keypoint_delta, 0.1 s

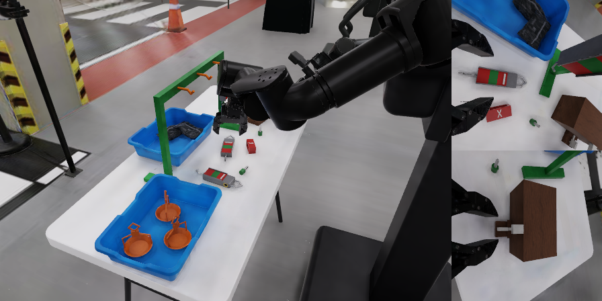R 269 624 1292, -46 82 34, 59 0 80, 43. L 10 617 1026, -8 86 51, 100 8 2, 74. Camera 721, 0 57 83, 100 0 0

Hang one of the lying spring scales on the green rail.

R500500500503500504497500496 L492504502506506483506508490
